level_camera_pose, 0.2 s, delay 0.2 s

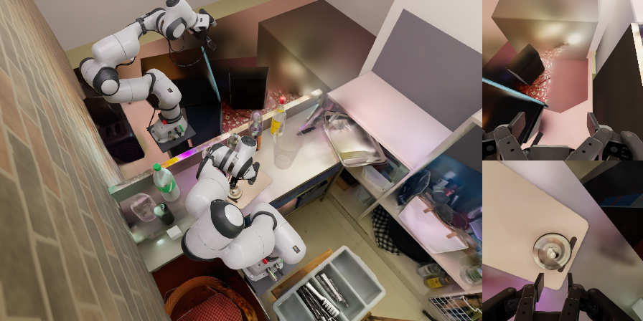R -43 1261 616, -21 97 -11, -25 -16 -96, 38. L -163 952 1317, 39 87 31, 59 2 -81, 90. Camera 1368, 0 86 52, 100 0 0
R489815404479597489475484404038 L459738579539587531559502419090

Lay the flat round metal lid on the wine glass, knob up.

R491818403495600498488497401038
